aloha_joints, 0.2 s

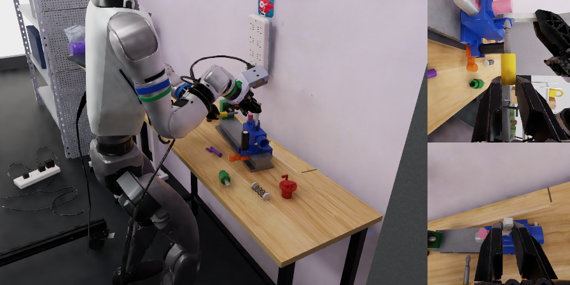R joints -24 -4 18 -15 60 51 -56, 328 -15 167, 75 19 -63, 3 -97 -26, 11. L joints -7 36 -25 3 -98 36 -16, 233 50 134, 52 -80 -30, 2 -33 94, 14. Camera -87 -875 585, 28 83 -48, 95 -32 0
[-0.116, 0.635, -0.430, 0.060, -1.703, 0.629, -0.276, 0.18, -0.417, -0.077, 0.306, -0.257, 1.051, 0.892, -0.976, 0.14]

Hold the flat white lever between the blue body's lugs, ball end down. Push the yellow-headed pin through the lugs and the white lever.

[-0.136, 0.464, -0.497, 0.095, -1.570, 0.549, -0.218, 0.00, -0.417, -0.077, 0.306, -0.257, 1.051, 0.892, -0.976, 0.00]
